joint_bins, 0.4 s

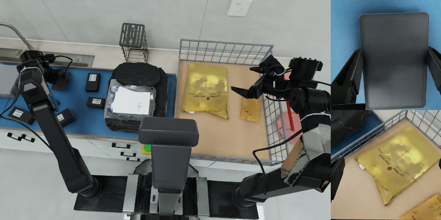R joints -8 85 -88 38 46 -35, 357 -255 350, 58 64 -50, 74 -67 -1, 106. L joints 31 138 -122 42 -19 23, 482 566 97, 46 0 -89, 5 -100 3, 68. Camera -41 2 936, 41 3 -91, 6 -100 0

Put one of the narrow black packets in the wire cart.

128 128 128 128 128 128 255 104 107 95 191 121 143 65
